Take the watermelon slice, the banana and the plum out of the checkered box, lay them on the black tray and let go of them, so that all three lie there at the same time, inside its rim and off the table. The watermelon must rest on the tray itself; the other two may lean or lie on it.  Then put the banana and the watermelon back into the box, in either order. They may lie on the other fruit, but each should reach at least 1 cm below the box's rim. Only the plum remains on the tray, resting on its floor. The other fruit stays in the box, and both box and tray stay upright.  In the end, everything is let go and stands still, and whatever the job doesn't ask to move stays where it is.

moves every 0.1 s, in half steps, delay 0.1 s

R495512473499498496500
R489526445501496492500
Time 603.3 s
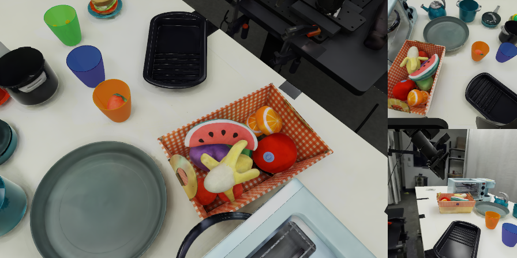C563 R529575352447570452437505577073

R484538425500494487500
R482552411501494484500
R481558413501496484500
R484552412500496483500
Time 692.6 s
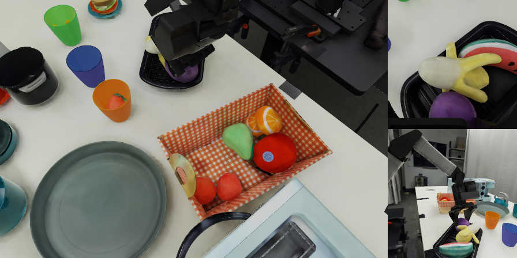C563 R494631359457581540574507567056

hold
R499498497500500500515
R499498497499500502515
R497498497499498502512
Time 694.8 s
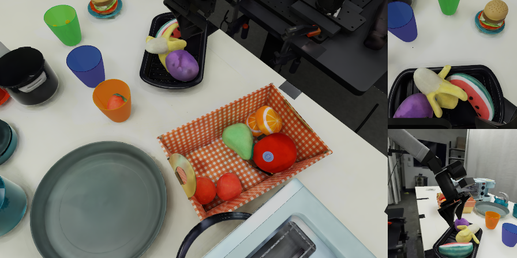C563 R498616379440579511518500598070

R484498528501434509500
R484498528499434508500
R486498529499432508500
R488498530499432508500
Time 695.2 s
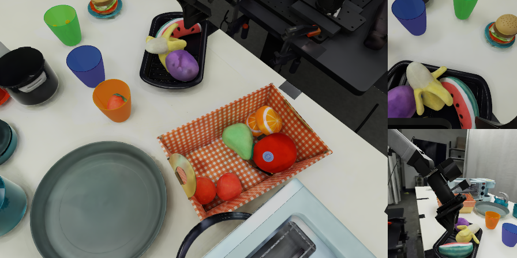C563 R497616389438578494488498599070

R490498524499434508500
R494500517499440508500
R497500509499446508500
R499502497498460506500
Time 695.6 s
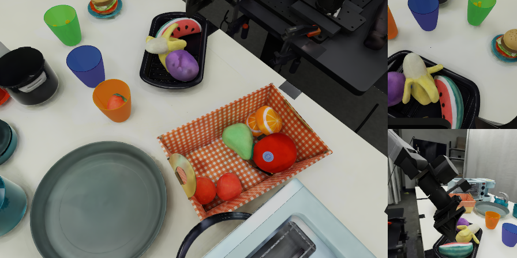C563 R496616396439577480467498594070

R499500497498466506500
R499500497497470503500
R499502504497474503500
R499504508497474501500
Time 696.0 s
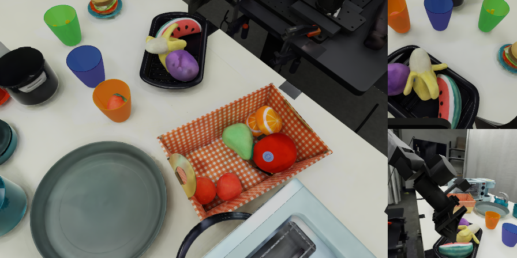C563 R496616398441575471452496588070

R502504507497474501500
R502506505498476499500
R504508499497482497500
R506508494498488495500
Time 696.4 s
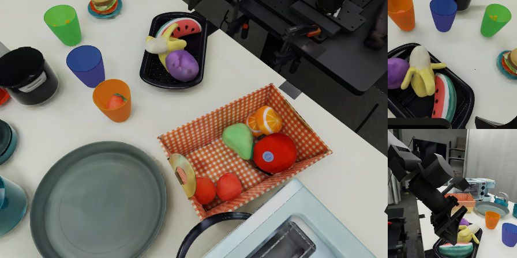C563 R495615400441573466445494583070

R505510491498492495500
R505510493498494495500
R505510493496494494500
R505510493496496492500
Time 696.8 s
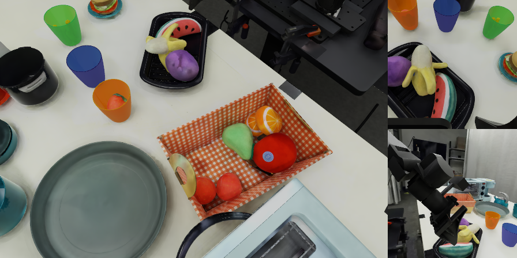C563 R495615400442573465443494582070

R504510495498496493500
R501508498
R496506499
R496504501
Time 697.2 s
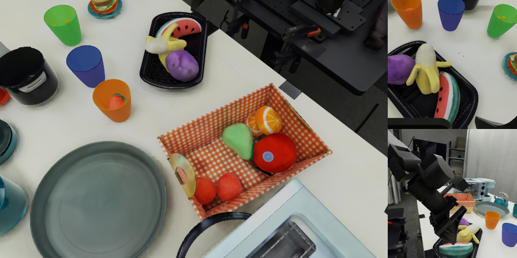C563 R496616399444574463441496581070

R497504501
hold
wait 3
R489524494501502503500
R479550486504504501500
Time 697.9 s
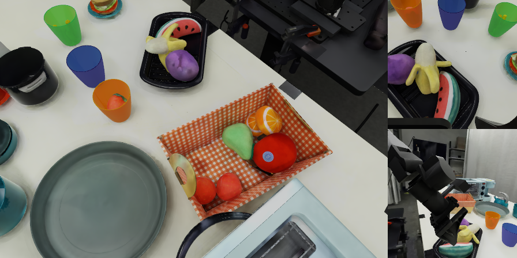C563 R496616399445575463441497581070

R473568480505504504500
R473568480507506505500
R477556481506506506500
R482534490506508508500
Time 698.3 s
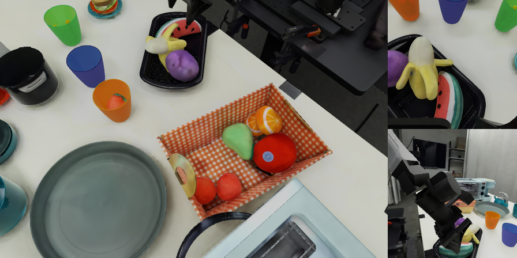C563 R493626397447576463440497580070

R483528494506508508500
R487528495504508506500
R490532492505506504500
R496532492505506504500
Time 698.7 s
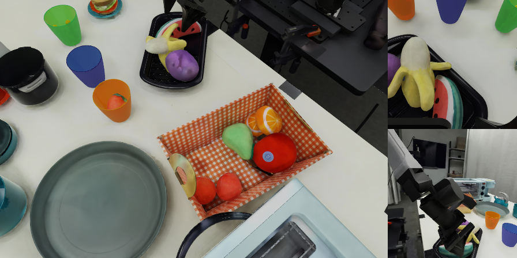C563 R490630396445576464441495581070

R496526492505506504500
R496524492505506504500
R496526494503506503500
R498528495504506501500
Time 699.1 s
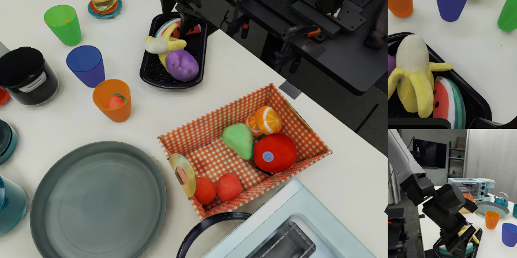C563 R489633395444575465441494581070

R499520496503506503500
R501514496503506503500
R501508496503506503500
R503508497503506503500
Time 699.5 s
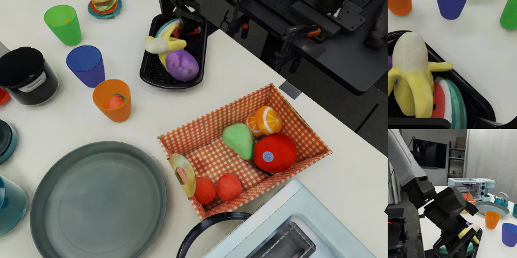C563 R488634395444575465441494581070

R505510498504506501500
R505510498504506501500
R504508499
R504506501
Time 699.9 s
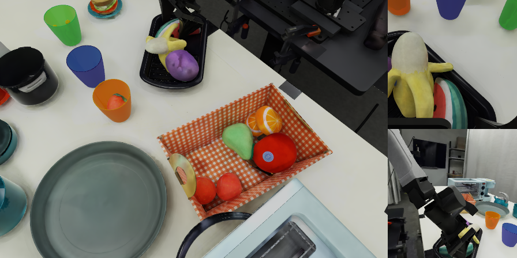C563 R488635394443575467443493582070

R501504503
hold
hold
hold
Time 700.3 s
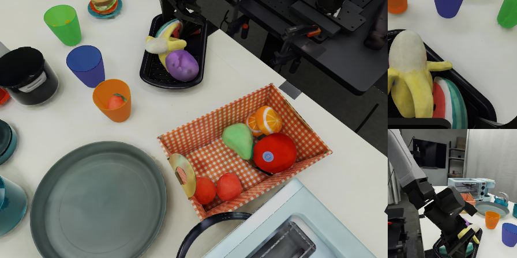C563 R488635394442575468444492583070

R503502499
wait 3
R503502499500498500464
R503500499500498500464
R502500501500498500477
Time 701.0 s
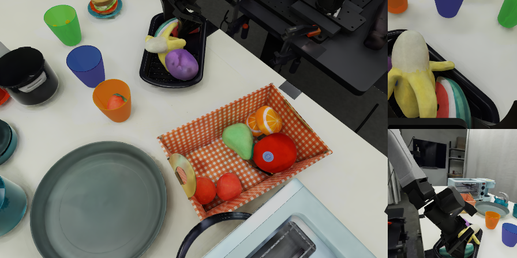C563 R489636394443575468444492583051

R499498502500500500490
R500498500500500500490
R500498500500500500490
R498478506
R498458512
R499422516
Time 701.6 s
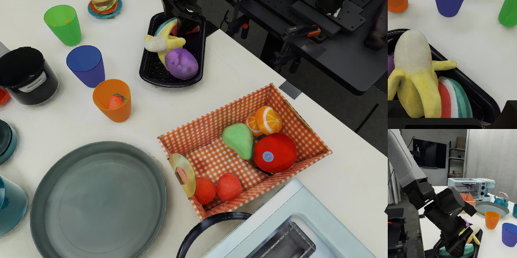C563 R489636394443576468444492582045

R496384518
R494358511501504503490
R491348501501508504490
R505366480501520496490
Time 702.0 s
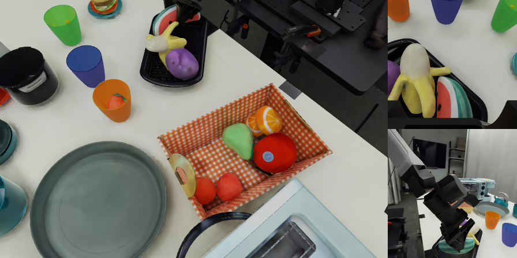C563 R488624396443576469444493583045

R520390467502532488490
R532406450503540480490
R537410447501546479490
R530426474501538485490
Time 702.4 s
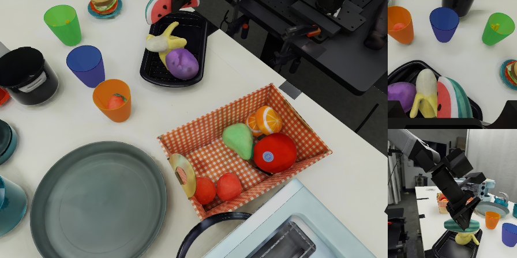C563 R488609388443579475453494588045

R523448502501530492490
R522472516502520494490
R516474520501514496490
R508470513500510500490
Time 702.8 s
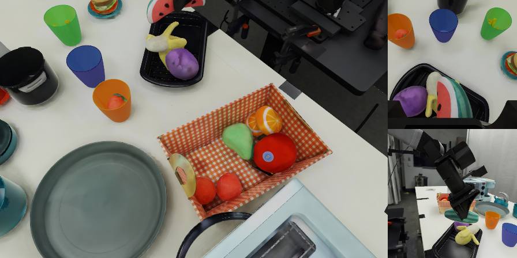C563 R491605384446582482462495592045

R505466510499508502490
R499464508500506506490
R494466506499504508490
R492476504500502506490
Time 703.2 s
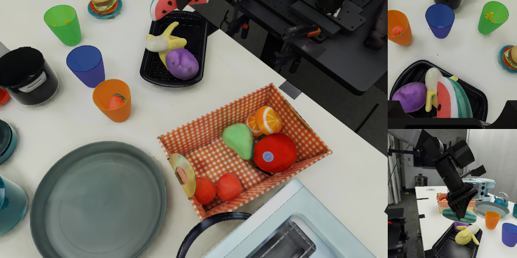C563 R493604385446583484465495594045

R493490502
R497504501
R502510501
R502510501
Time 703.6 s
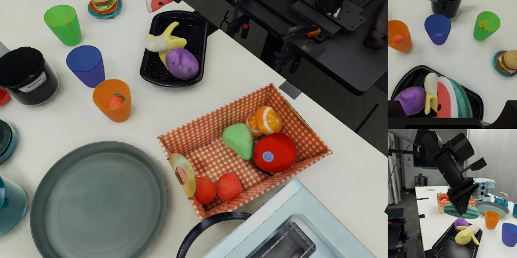C563 R491600386444581485466494594045

R502510501
R500510500
R500510500
R501508498
R501508498
R500508500
R501508498
R501508498
R500508500
R501508498
R501506498
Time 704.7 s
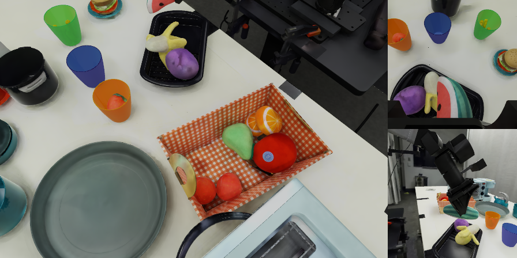C563 R491601386444582485466494594045

hold
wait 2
R508500471498502499490
R514500441496506499490
R520500418496508499490
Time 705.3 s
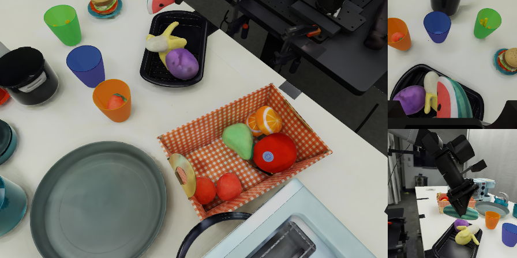C563 R492601385445582485467494594045

R519500428496508499490
R515496431494512498490
R512492434494516498490
R514488422496518499490
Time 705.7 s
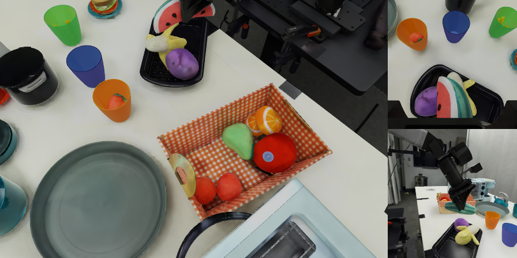C563 R495603373446583485468497595045

R514488435496512501490
R517490432496512499490
R519490434496516499490
R516490423496518499490
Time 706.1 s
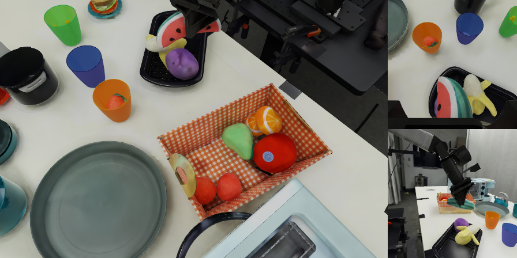C563 R498602360446583487473498596045

R516492436496514499490
R519492434494514498490
R519492434496516499490
R518492424496518499490
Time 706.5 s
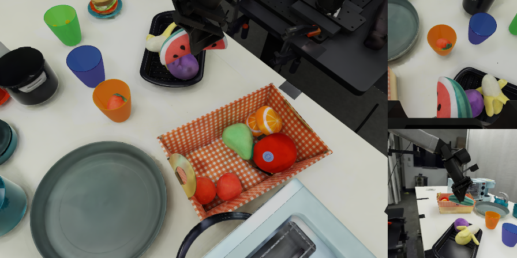C563 R500602349446583488478500598045

R518492436496512499490
R523492434494512498490
R522492436497516497490
R520492424497518497490
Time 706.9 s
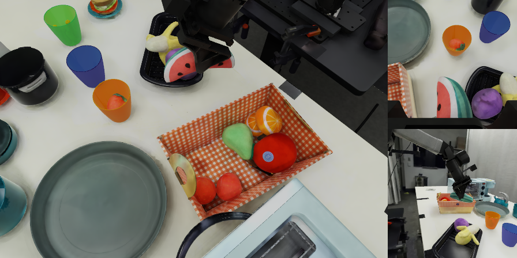C563 R503602337446584489482502598045

R519494439496512499490
R528498438497512497490
R527498440497514497490
R523494421496516499490
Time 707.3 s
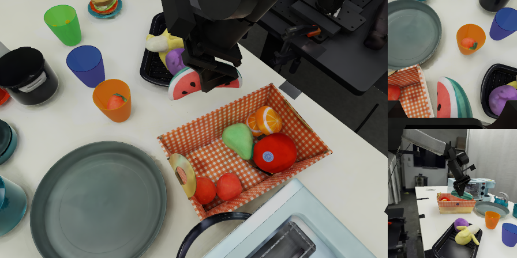C563 R506602327446584489486504599045

R522496438496512499490
R526496437499512497490
R527496440499514496490
R524496426499516497490
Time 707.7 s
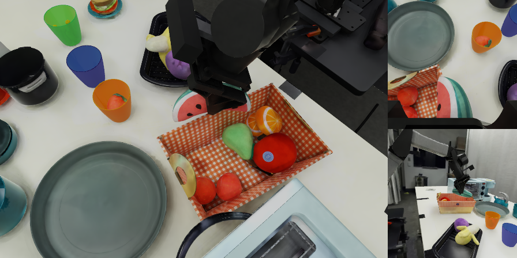C563 R508602315446584489491507599045

R525500447499512497490
R532520456501510496490
R530538464502512494490
R517562470501510496490
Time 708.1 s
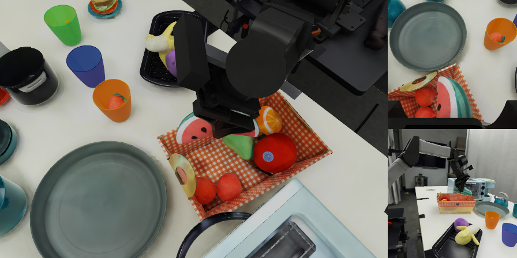C563 R510603304446584490495509600045

R513582481501506498490
R511566493
R503560491
R493540478489502507490
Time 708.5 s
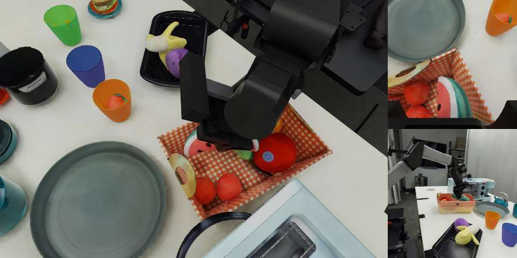C563 R514617305450587497499503600045

R490538473489502509490
R493520477489502509490
R491518476489500509490
R495522479491500507490
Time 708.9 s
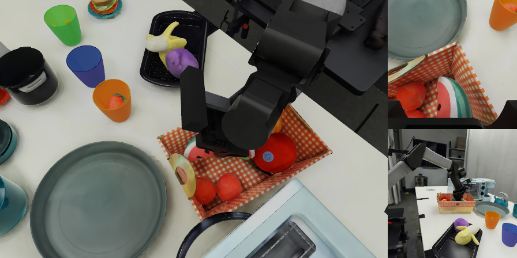C563 R513623304449586496499505600045

R498522482492500506490
R501520485494500504490
R502522488
R503522491
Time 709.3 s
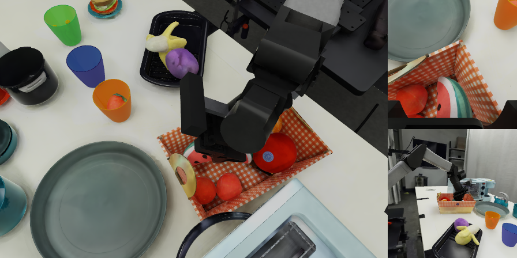C563 R512626302447585494499507600044

R505526493
R506530496
R507530498
R509528499
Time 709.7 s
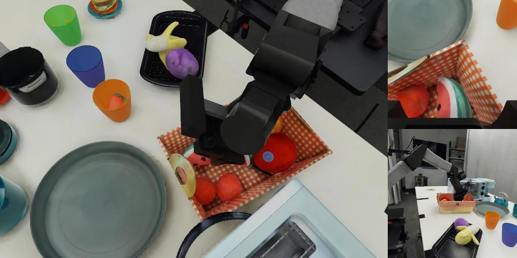C563 R511627302446584492499509600044

R509524499
R509520499
R508518496
R508518496
